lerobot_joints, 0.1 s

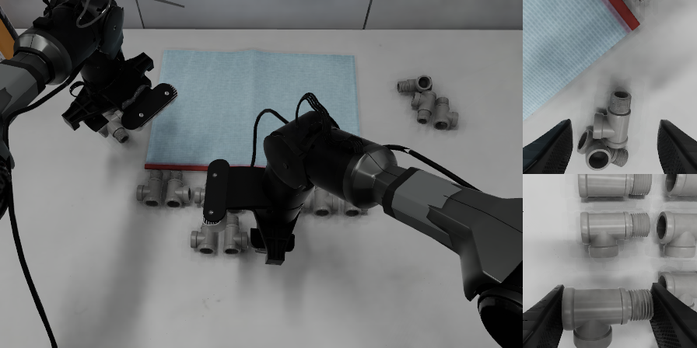R joints 44 119 -82 7 53 -52, 290 -3 60, -1 18 -98, 100 -1 -1, 54. L joints -14 128 -106 8 68 114, 460 219 70, 7 11 -99, -76 65 1, 58. Camera 38 -5 703, 46 1 -89, 2 -100 0
{"right_j1.pos": 43.9, "right_j2.pos": 119.1, "right_j3.pos": -81.6, "right_j4.pos": 7.2, "right_j5.pos": 52.6, "right_j6.pos": -51.6, "right_grip.pos": 54, "left_j1.pos": -14.0, "left_j2.pos": 128.4, "left_j3.pos": -106.3, "left_j4.pos": 8.1, "left_j5.pos": 67.9, "left_j6.pos": 113.6, "left_grip.pos": 58}

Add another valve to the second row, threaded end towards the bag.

{"right_j1.pos": 45.6, "right_j2.pos": 122.0, "right_j3.pos": -80.2, "right_j4.pos": 3.6, "right_j5.pos": 47.8, "right_j6.pos": -48.6, "right_grip.pos": 13, "left_j1.pos": -13.1, "left_j2.pos": 130.7, "left_j3.pos": -103.3, "left_j4.pos": 8.4, "left_j5.pos": 61.9, "left_j6.pos": 113.2, "left_grip.pos": 59}
